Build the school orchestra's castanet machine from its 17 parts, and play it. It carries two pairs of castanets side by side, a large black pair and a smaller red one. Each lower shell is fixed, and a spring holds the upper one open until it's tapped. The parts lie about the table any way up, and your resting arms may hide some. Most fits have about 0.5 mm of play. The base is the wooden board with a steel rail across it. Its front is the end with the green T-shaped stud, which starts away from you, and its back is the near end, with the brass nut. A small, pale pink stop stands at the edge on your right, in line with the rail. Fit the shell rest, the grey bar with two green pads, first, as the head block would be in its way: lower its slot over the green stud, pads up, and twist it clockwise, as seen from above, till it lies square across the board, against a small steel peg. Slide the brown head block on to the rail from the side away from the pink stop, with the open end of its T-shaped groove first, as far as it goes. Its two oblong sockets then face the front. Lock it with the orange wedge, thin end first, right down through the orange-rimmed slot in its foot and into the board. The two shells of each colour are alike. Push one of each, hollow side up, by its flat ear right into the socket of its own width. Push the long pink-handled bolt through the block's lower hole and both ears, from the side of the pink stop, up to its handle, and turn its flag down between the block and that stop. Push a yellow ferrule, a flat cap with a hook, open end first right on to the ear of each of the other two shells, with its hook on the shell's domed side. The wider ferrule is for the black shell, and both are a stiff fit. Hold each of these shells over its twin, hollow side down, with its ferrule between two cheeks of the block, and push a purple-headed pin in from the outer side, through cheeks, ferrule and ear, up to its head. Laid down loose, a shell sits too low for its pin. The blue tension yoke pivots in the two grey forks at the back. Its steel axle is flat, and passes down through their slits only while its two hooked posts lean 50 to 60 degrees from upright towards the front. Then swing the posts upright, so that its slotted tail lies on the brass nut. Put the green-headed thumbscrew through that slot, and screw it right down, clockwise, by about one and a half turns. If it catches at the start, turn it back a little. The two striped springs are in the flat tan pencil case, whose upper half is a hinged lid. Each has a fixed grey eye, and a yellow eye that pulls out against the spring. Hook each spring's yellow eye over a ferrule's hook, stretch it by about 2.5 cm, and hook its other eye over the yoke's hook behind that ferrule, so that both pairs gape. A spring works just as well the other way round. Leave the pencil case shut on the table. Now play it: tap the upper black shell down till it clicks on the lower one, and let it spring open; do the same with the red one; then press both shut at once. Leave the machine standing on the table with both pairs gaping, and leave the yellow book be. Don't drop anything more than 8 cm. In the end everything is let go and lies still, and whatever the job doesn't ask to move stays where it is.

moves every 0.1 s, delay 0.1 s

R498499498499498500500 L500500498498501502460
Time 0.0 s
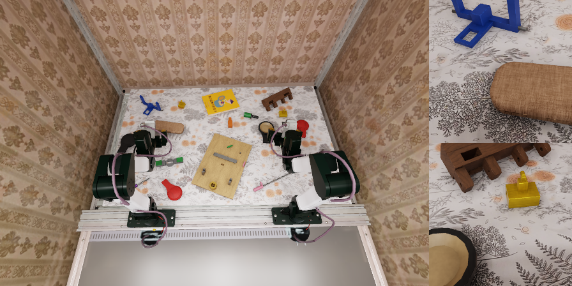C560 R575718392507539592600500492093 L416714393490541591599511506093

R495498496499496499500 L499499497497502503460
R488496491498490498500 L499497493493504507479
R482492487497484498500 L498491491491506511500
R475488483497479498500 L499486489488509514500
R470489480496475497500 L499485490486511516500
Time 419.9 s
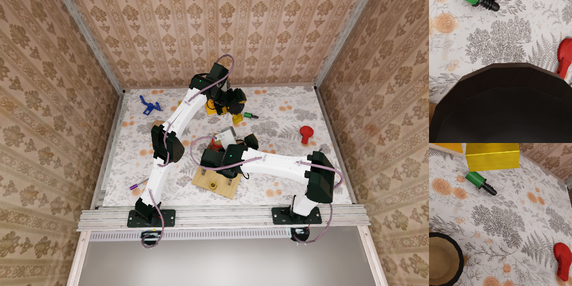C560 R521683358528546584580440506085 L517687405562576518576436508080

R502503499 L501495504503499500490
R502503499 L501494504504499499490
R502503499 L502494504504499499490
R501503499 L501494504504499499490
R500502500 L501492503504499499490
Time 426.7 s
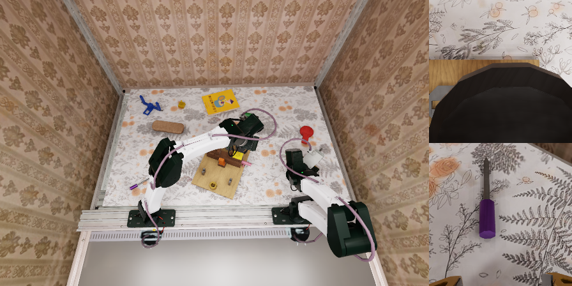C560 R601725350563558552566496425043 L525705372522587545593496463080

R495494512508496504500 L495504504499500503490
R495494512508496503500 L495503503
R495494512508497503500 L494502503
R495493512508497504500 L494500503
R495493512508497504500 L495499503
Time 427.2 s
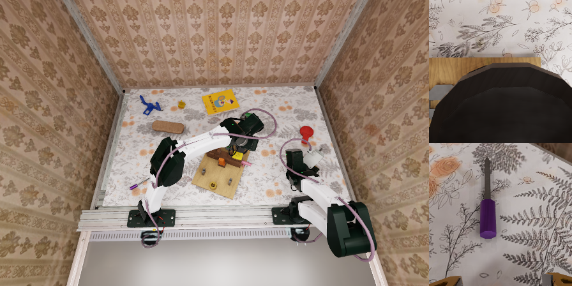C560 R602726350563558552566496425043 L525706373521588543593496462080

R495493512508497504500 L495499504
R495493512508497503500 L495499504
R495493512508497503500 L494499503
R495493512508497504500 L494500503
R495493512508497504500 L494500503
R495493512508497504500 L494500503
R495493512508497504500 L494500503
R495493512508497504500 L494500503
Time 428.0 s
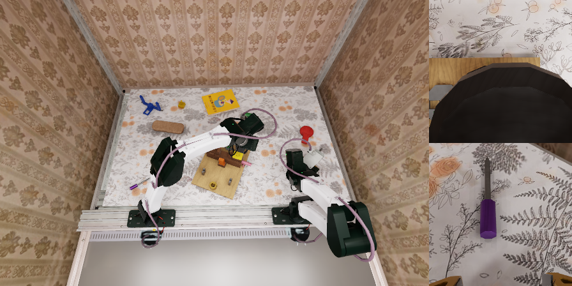C560 R601726350563558552566496425043 L525706373522588543592496462080

R495493511507497503500 L494500503
R496494509506498502500 L495499503
R498496506504499501500 L496499502
R499498504 L497499501
R499498503 L498499501
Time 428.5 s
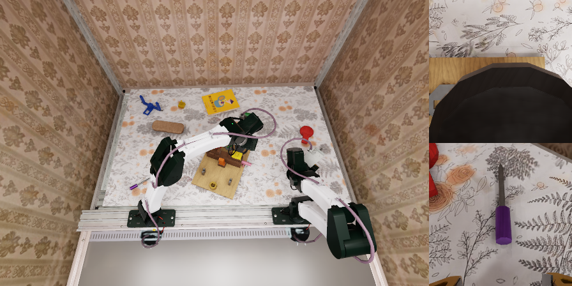C560 R600724352560557556567502426043 L525706373521588543593497462080

R499499502 L498499501
L498499502
L498499502
R499499502 L498499502
R499499502 L498499501
R499499502 L498499502
L498499502
L498499501
R502502503 L498499501
R505505505 L498499502
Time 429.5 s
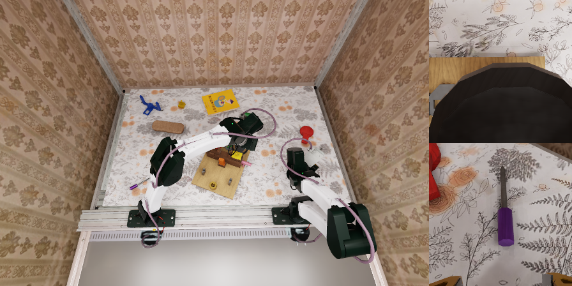C560 R600724353560556557568503426043 L525706373521588542592497462080

R512512509 L498499502
R516518514499499500500 L498499501
R518518519 L498499501
R516513524503496499500 L498499502
R511504525507496499500 L498499502
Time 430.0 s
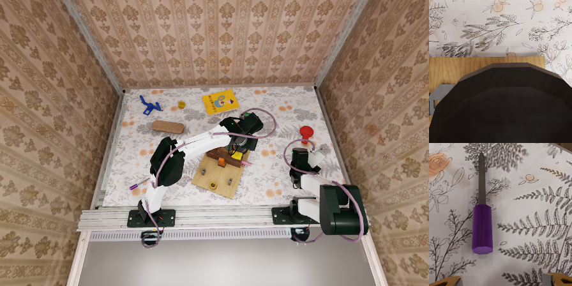C560 R607732353562560551565498424043 L525706373521588542592497462080

R509499526508496499500 L498499501
R508498523507496499500 L498499501
R508499520506497499500 L498499502
R504497516505497499500 L498499502
R503495516505497500500 L498499501
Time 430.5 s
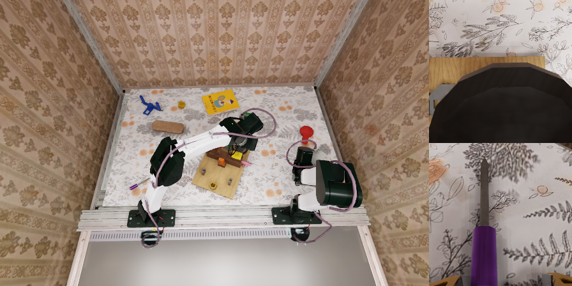C560 R611736358561559553566499425043 L525706373521588542592497462080

R504496515505498500500 L498499501
R505498513504499500500 L498499502
R505499514503499500500 L498499502
R505497516504499500500 L498499502
R505497515503499500500 L498499501
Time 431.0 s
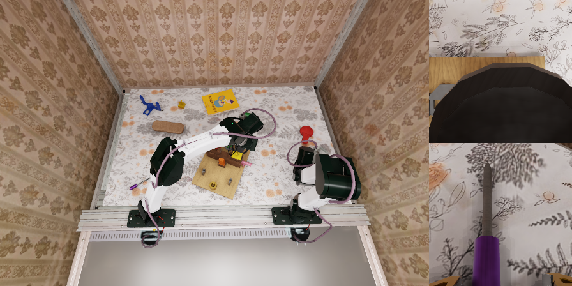C560 R612737360560558555567500426043 L525706373521588542592497462080

R504498514503498500500 L498499501
R502497511 L498499501
R501497510 L498499502
R500498509 L498499501
R500498509 L498499501
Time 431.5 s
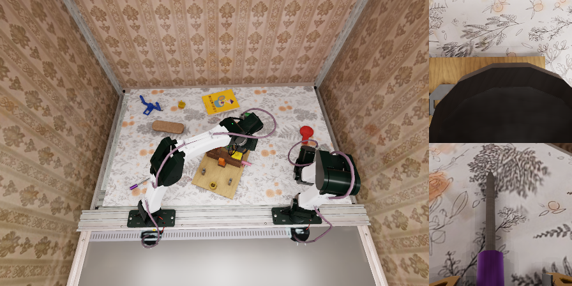C560 R613737361560557556567501426043 L525706373521588542592497462080

R501497509 L498499502
R501497508 L498499501
R501498508 L498499502
R501498508 L498499501
R501498508 L498499501
R501497508 L498499501
R500498508 L498499501
R500497508 L498499501
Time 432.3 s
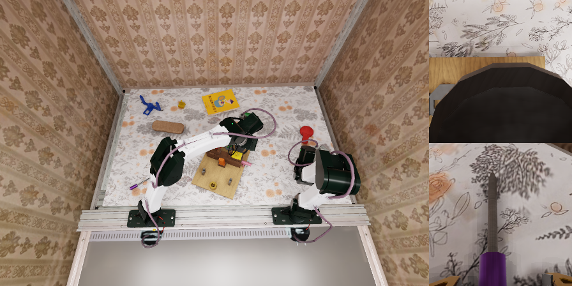C560 R613737362560557556568501426043 L525706373521588543592497462080

R501498507 L498499501
R501498507 L498499501
R500498506 L498499501
R500497506 L498499501
R500498506
R500498506
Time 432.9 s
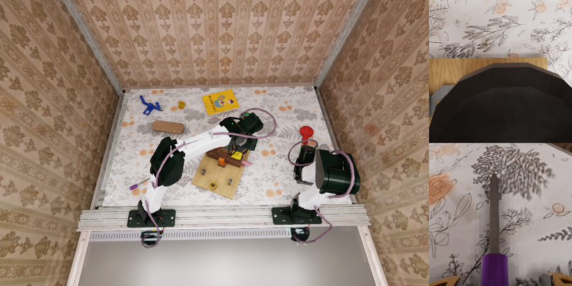C560 R613737362560557556568502426043 L524706373520588543593497462080

R500498506
R500497506
R501497506
R500498505
R500499504
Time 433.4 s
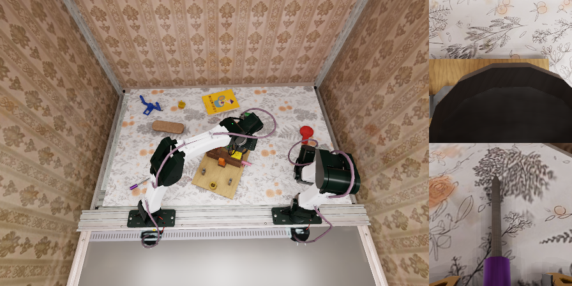C560 R613737362560557557568502426043 L524706374520588544593498463080

R500499504
R500499504
R500498504
R500498504
R500498504
R500498504
R500498504
R500498503
R500499503
R500499502
R500499502
R500499502
R500499502
R500499502
R500499502
R500499502
R500499502
R500499502
hold
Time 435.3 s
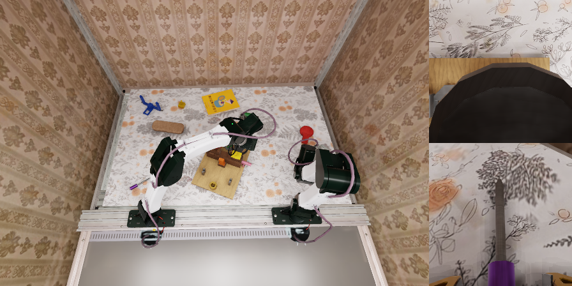C560 R613737363560557557568502427043 L524706373519588544593498463080

hold
hold
R500500500500500500460
R500500500500500500460
R500500500500500500481
R500500500500500500487
